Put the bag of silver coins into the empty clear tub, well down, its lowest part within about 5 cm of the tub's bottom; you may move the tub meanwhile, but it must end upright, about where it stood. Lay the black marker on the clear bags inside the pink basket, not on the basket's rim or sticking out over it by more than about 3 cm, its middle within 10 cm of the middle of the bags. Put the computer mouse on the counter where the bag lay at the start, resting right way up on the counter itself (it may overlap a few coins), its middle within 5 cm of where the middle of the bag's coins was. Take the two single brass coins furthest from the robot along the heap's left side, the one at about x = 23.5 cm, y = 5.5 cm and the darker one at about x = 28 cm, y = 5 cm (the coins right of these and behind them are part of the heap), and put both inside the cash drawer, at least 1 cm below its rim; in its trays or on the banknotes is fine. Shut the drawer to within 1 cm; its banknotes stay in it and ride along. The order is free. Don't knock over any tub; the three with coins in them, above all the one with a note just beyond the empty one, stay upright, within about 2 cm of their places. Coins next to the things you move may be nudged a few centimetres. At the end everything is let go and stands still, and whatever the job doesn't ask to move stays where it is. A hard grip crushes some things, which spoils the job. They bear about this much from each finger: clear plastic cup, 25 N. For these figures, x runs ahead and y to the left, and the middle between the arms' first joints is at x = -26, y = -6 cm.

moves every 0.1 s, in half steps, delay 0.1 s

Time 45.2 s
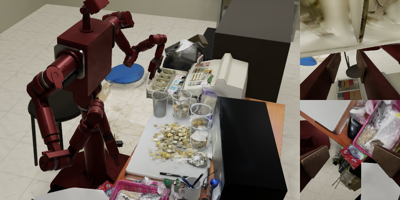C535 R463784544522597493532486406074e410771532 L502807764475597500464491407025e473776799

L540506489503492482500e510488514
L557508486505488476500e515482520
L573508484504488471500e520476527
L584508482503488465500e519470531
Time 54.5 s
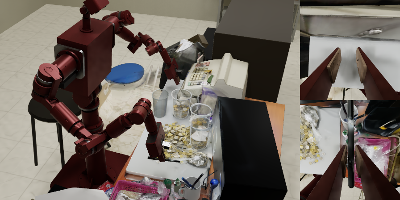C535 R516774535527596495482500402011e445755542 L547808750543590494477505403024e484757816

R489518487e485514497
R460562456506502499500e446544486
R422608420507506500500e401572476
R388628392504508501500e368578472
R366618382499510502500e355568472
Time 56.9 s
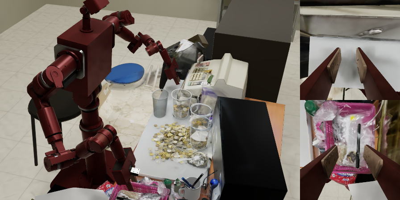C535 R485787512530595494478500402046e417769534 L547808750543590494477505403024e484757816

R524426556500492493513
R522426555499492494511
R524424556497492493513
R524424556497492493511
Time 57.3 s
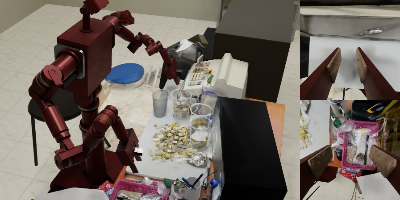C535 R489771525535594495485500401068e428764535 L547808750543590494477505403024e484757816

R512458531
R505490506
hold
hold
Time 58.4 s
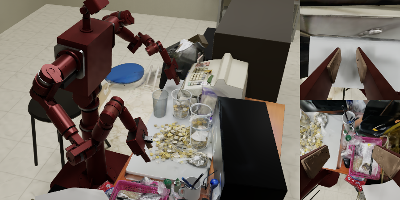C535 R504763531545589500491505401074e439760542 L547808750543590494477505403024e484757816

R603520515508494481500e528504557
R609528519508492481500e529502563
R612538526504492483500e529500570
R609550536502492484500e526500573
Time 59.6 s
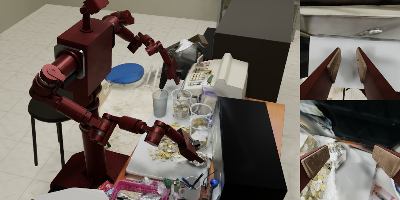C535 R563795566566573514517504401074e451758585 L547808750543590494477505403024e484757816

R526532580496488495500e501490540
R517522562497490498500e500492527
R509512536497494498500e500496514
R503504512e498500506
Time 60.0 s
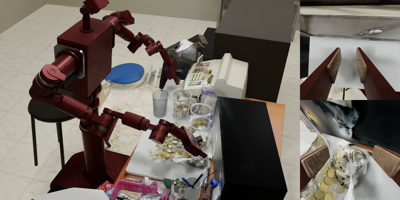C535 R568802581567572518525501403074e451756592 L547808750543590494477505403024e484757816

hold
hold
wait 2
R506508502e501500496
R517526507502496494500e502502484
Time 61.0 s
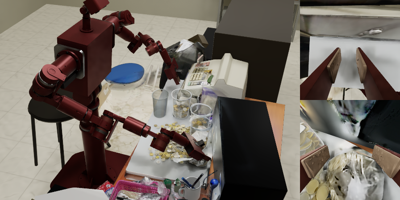C535 R573812584572566522529500404074e452757588 L547808750543590494477505403024e484757816

R504512498e503498490
hold
hold
hold
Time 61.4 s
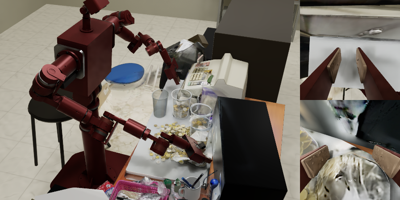C535 R575814584574564522528501404074e452757585 L547808750543590494477505403024e484757816

hold
R494502488498498503500e497502493
R475500453494498508500e492514477
R453498422489496512500e480528463
R433500418483490517500e473534451
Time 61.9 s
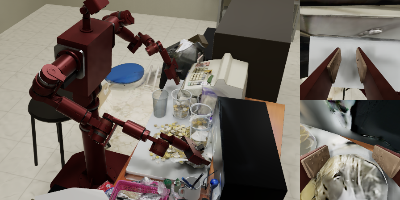C535 R571814578570568522529501404074e451759582 L547808750543590494477505403024e484757816

R424498431483488520500e470534449
R427502455486488520500e471528455
R452504478491492513500e481518472
R481500492497498505500e493506490
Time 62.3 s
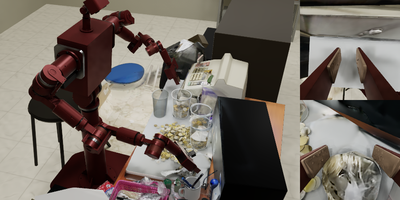C535 R556814565559578519537494407074e445765573 L547808750543590494477505403024e484757816

R497500498
hold
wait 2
R495500497e496502499
R481502489500506503500e488510496
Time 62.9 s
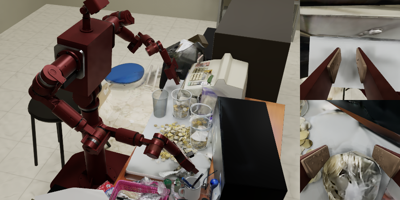C535 R555815565558579519538494408074e444766572 L547808750543590494477505403024e484757816

R461504482500512507500e476520495
R442504478500514510500e464528492
R425504481501516513500e454534489
R411504488500518514500e444538489
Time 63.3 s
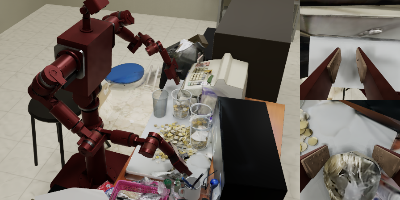C535 R545815561555582514529497404074e438771571 L547808750543590494477505403024e484757816

R398504498498520516500e437540489
R390502510498520516500e431538490
R386502519498516516500e428536490
R383502527497516515500e428532490
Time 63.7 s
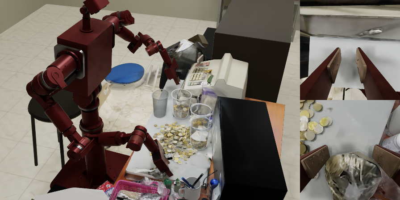C535 R522816561546589506514499401074e425779568 L547808750543590494477505403024e484757816

R386502532498514513500e430528492
R394502535498512513500e437522492
R409500531497510510500e447516494
R432500523498506506500e459510495
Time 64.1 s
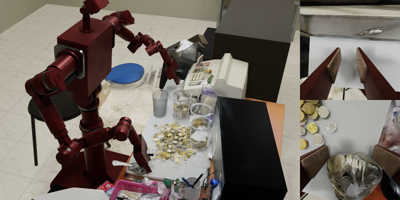C535 R499816568537593500503499400074e411785567 L547808750543590494477505403024e484757816

R461500514e475506497
R484500506e493502500
R497500500
hold
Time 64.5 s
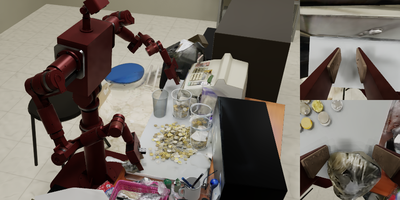C535 R491816571535594499502498400074e406786566 L547808750543590494477505403024e484757816

hold
hold
R503468500503504500500
R503436500505508496500
R498448496514514488494
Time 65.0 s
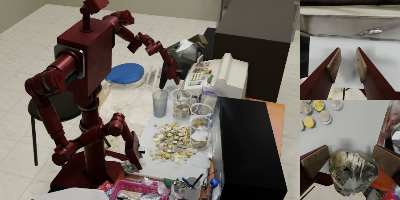C535 R490813571534594499500499400074e406786566 L547808750543590494477505403024e484757816

R492470494522518484494
R486476495522520484489
R486474492522520484489
R486476492522520484489
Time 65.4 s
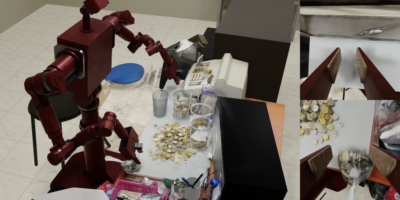C535 R489804570545589508487515402062e402787568 L547808750543590494477505403024e484757816

R486476492522522484489
R484476491522520484489
R485476494522520484489
R492486494513512492492
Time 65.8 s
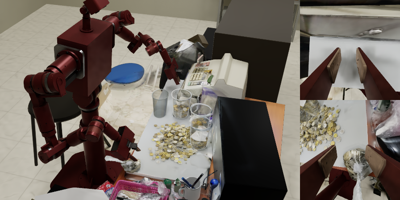C535 R486799568558580514475534409045e394788572 L547808750543590494477505403024e484757816

hold
hold
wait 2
R500502507501498498500e497500505
R501506526507494497500e491502513
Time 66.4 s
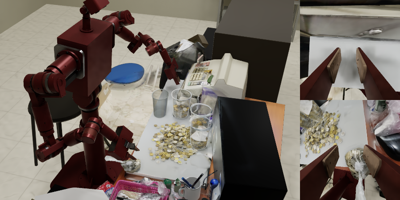C535 R485797568561578515473538411040e391788574 L547808750543590494477505403024e484757816

R502508546513488495500e485502524
R501508564521484491500e476500537
R499506580529484487500e468500548
R499498590537486482500e461496558
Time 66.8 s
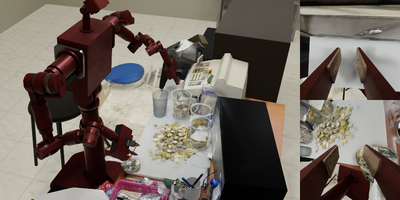C535 R486799579563572530484550415040e387788580 L547808750543590494477505403024e484757816

R498490592542488479500e458492566
R495480583545494475500e453486572
R494474567546504474500e450480577
R495472545549514473500e448474579
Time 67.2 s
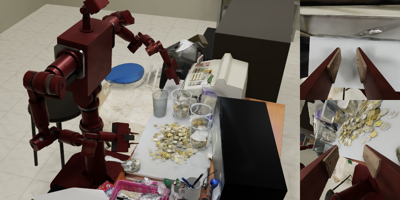C535 R485795597570546554501575434040e378786595 L547808750543590494477505403024e484757816

R492476519549524476500e448468579
R487484491545534478500e453462579
R480500466542542483500e456456579
R468520448540548489500e460452572
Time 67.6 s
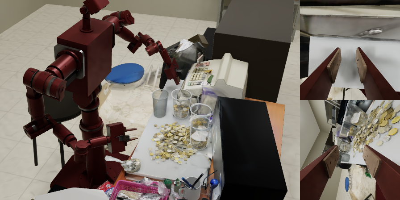C535 R483791599587513548506593463040e367779612 L547808750543590494477505403024e484757816

R455538436537552497500e464450568
R441558431531554505500e469448564
R430566433526552509500e475450556
R423570442522548514500e479452549
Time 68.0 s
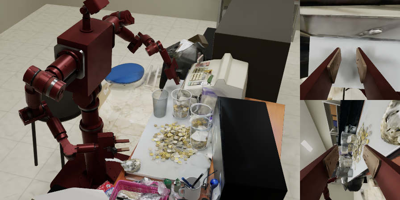C535 R473800585599504512498599487040e360768626 L547808750543590494477505403024e484757816

R422570454518542516500e485458541
R428560466513534512500e491466530
R445544478510524510500e493476520
R468526489505512506500e496486512
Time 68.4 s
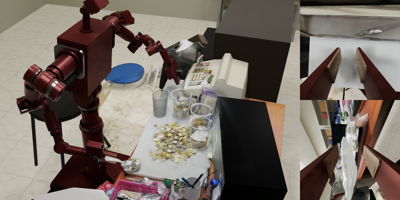C535 R458814575598514484486599501040e357760634 L547808750543590494477505403024e484757816

R487510498e499494504
hold
hold
hold
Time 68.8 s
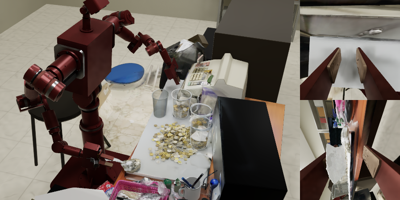C535 R455817574597516481484599504040e358760635 L547808750543590494477505403024e484757816

hold
R537504492e516516494
R604508479e551544480
R616502475e558546478
R559494486e528522488
R514496498
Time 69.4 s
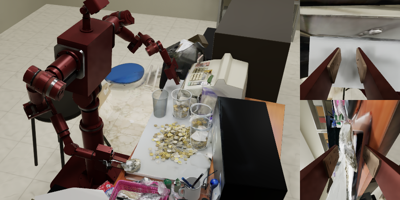C535 R472817571597516481484599503040e365766632 L547808750543590494477505403024e484757816

hold
hold
hold
R498500499502500501460
R498500499500500500460
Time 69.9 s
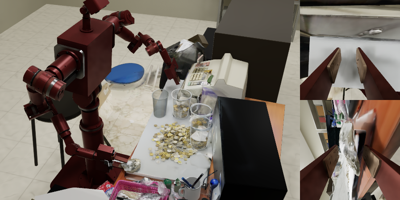C535 R473817571597516481484599503030e365766632 L547808750543590494477505403024e484757816

R500502500500500500482
R500502500500500500485
R500502500500500500486
R500500500500500500486
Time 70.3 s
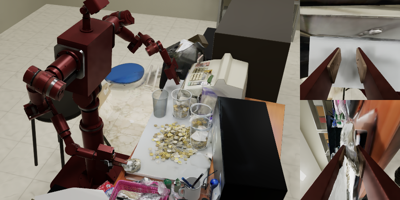C535 R473817571597516481485599504015e365766632 L547808750543590494477505403024e484757816

R499476502
R499452502
R496446499
R496444502e442488488
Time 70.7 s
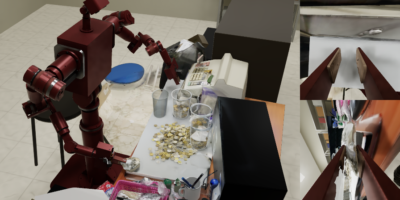C535 R472812570596518480483598504014e362764633 L547808750543590494477505403024e484757816

R499468502e451496482
R497496500
hold
hold
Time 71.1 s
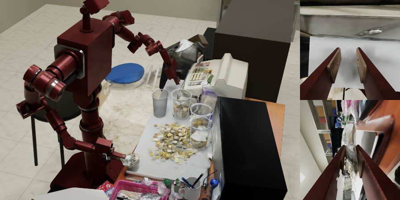C535 R471807571596518480483598504014e356763631 L547808750543590494477505403024e484757816

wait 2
R508492506500498497490e503502500
R535478523497492493490e512510497
R570456550496482485490e527520493
R597430577494472478490e542530486
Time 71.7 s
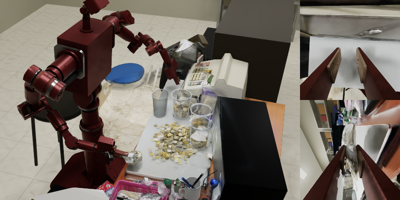C535 R477803575598514485486599502014e359764631 L547808750543590494477505403024e484757816

R614406602488464472490e556536481
R620386625484456467490e569542476
R615368649480450463490e581542472
R601358668475444460490e592540468
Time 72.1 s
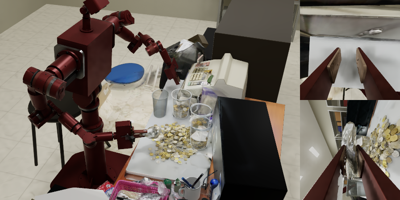C535 R501782599599492514509599492013e371772626 L547808750543590494477505403024e484757816

R578356684468440459490e603536463
R551364694459440458490e610526460
R521384697453438459490e616518458
R495410689446440462490e620506456
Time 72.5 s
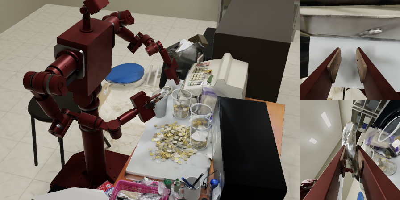C535 R515752640575475561546587479013e393778618 L547808750543590494477505403024e484757816

R477444673438444463490e621496454
R468480647433448467490e621484454
R469508616429454469490e621472454
R475534583428462473490e612462457
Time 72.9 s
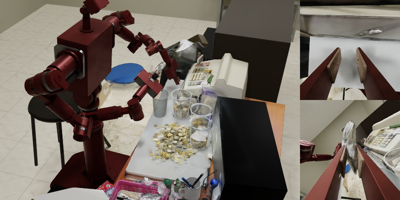C535 R510744676537499593576557471013e419777609 L547808750543590494477505403024e484757816

R488550548429470476490e602456460
R503556517430478477490e593450463
R515554493434486479490e580448467
R523548475441492482490e570448471
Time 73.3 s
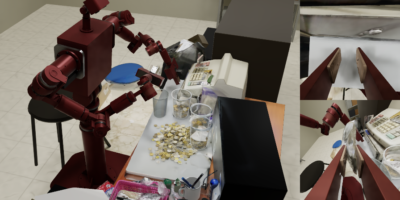C535 R507755685520544587591525466012e440768601 L547808750543590494477505403024e484757816

R528536464450496487490e556454476
R530526462459500488490e544460483
R524514470470500491490e529470487
R514506480483500496490e517482493
